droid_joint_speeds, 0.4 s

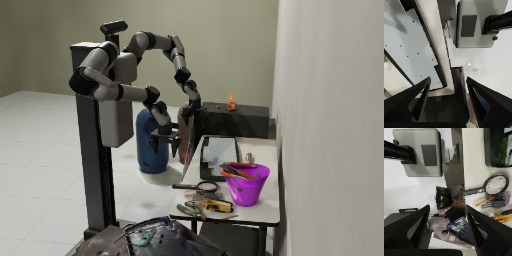R joints -53 72 -74 -141 -6 58 -58, 300 -178 133, -2 2 -100, 100 -2 -2, 75. L joints -54 72 -75 -141 -7 57 -58, 308 175 138, 0 -1 -100, -100 2 0, 75. Camera 939 -1664 833, -31 89 -34, 94 33 0

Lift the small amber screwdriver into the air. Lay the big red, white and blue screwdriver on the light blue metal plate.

[0.19, -0.07, 0.32, 0.28, 0.48, 0.10, 0.38, 0.59, 0.09, -0.37, 0.33, 0.65, 0.09, -0.36, -0.11, 0.49]
